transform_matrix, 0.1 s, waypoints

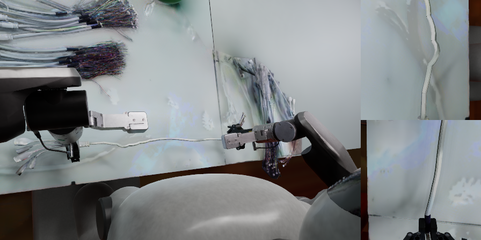R 180 -378 60, -1 5 -100, 99 13 0, 7. L 181 130 61, -17 -20 -97, -98 -4 18, 14. Camera 149 200 701, 13 -51 -85, -7 -86 51
right matrix: -0.132 0.991 -0.006 0.180 0.990 0.132 0.054 -0.378 0.054 0.001 -0.999 0.060; gripper: 0.007
left matrix: 0.073 -0.983 -0.167 0.181 -0.979 -0.038 -0.201 0.130 0.191 0.178 -0.965 0.061; gripper: 0.014

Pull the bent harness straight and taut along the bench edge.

right matrix: -0.131 0.991 -0.009 0.180 0.990 0.131 0.059 -0.378 0.059 -0.001 -0.998 0.060; gripper: 0.000
left matrix: 0.066 -0.985 -0.161 0.181 -0.980 -0.033 -0.198 0.130 0.190 0.171 -0.967 0.061; gripper: 0.000
